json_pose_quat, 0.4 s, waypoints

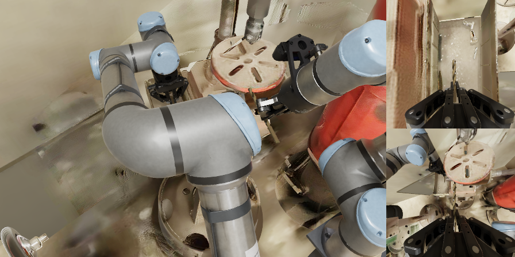R 291 -129 312, 43 9 -90, -24 -95 -21, 9. L 643 -77 19, -20 -7 -98, 24 96 -12, 10. Camera -23 254 907, 50 -31 -81, -52 -85 0
{"right": {"position": [0.291, -0.129, 0.312], "rotation": [0.079, -0.964, 0.141, -0.210], "gripper": 0.009}, "left": {"position": [0.643, -0.077, 0.019], "rotation": [0.094, -0.125, -0.987, 0.047], "gripper": 0.010}}

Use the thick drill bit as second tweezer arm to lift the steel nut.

{"right": {"position": [0.292, -0.129, 0.312], "rotation": [0.077, -0.964, 0.141, -0.210], "gripper": 0.000}, "left": {"position": [0.643, -0.078, 0.019], "rotation": [0.093, -0.127, -0.986, 0.048], "gripper": 0.022}}
